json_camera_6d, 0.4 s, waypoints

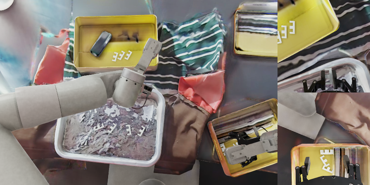R 303 181 880, -38 33 87, -34 -92 20, 69. L 2 -24 933, 10 -5 99, 92 39 -7, 14. Camera 1000, 0 -21 -98
{"right": {"position": [0.303, 0.181, 0.880], "rotation": [-0.860, 0.221, -0.460, -0.341, -0.919, 0.196], "gripper": 0.069}, "left": {"position": [0.002, -0.024, 0.933], "rotation": [0.387, -0.918, -0.091, 0.916, 0.394, -0.075], "gripper": 0.014}}

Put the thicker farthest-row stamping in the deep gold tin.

{"right": {"position": [0.303, 0.181, 0.880], "rotation": [-0.861, 0.221, -0.459, -0.340, -0.920, 0.195], "gripper": 0.070}, "left": {"position": [-0.008, -0.113, 0.937], "rotation": [0.385, -0.918, -0.094, 0.917, 0.392, -0.074], "gripper": 0.012}}
